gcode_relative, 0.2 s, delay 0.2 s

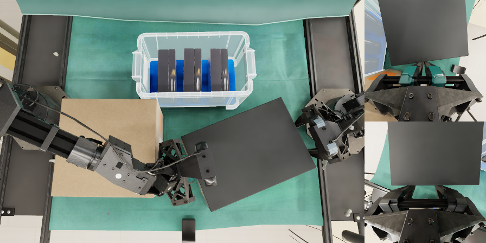R -68 -307 98, -18 42 -89, 92 38 0, 60. L -150 -1 111, 11 -44 -89, -97 -25 1, 0. Camera -155 13 768, 20 1 -98, 1 -100 -1

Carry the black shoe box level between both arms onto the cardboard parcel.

T1 G91 G1 X0.4 Y-0.4 Z21.5 A-0.3 B0.1 C-0.2 S60.4
T2 G91 G1 X0.5 Y0.1 Z21.5 A-0.1 B-0.4 C0.1 S0.0
